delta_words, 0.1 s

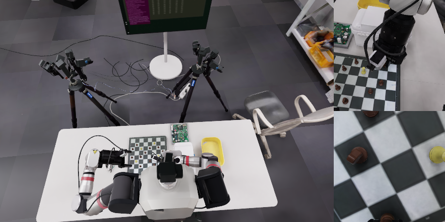R -34 1449 303, -19 98 8, 41 0 91, 9. L -259 1205 290, 85 53 6, 16 -15 -98, 86. Camera 1497, -1 88 48, 100 1 0

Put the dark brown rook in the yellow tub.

R right 2 up 30 away 1 tipaway 0 close 9
